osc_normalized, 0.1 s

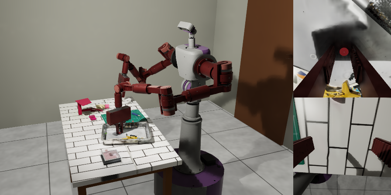R 416 -397 98, 17 0 -98, 0 -100 0, 92. L 564 88 15, 0 1 -100, -94 -34 0, 23. Camera 956 1676 847, -32 -88 -34, -94 34 0

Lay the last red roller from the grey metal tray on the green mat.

[0.000, 0.000, 0.000, 0.000, 0.000, 0.000, -1.00, 0.005, 0.002, -0.001, -0.002, 0.014, -0.007, 0.52]
